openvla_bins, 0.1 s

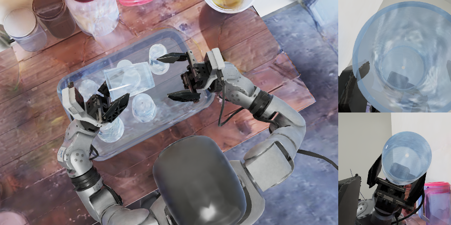R -5 -76 766, -81 7 -58, -28 -92 27, 79. L -95 -56 740, 63 -62 -47, 24 73 -63, 63. Camera 991, -1 -25 -97

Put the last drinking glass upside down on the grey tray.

127 129 127 128 128 127 255 128 128 127 128 129 128 73
